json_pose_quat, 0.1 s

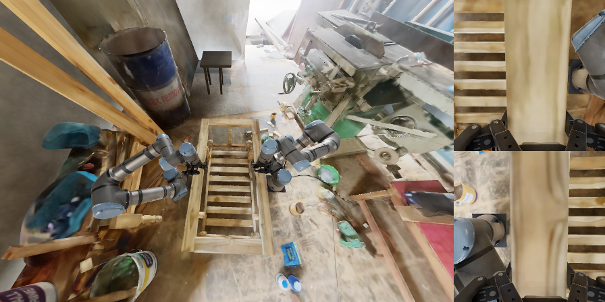R 14 -241 503, -5 -3 -100, -1 100 -2, 70. L 7 204 500, 1 -2 -100, 0 100 -2, 73. Camera -329 -19 1390, 49 2 -87, 3 -100 -1
{"right": {"position": [0.014, -0.241, 0.503], "rotation": [0.028, 0.004, -1.000, 0.012], "gripper": 0.070}, "left": {"position": [0.007, 0.204, 0.500], "rotation": [0.007, -0.002, 1.000, -0.009], "gripper": 0.073}}

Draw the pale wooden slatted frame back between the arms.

{"right": {"position": [0.012, -0.240, 0.502], "rotation": [0.030, 0.004, -0.999, 0.009], "gripper": 0.054}, "left": {"position": [0.006, 0.203, 0.500], "rotation": [0.008, -0.002, 1.000, -0.011], "gripper": 0.057}}
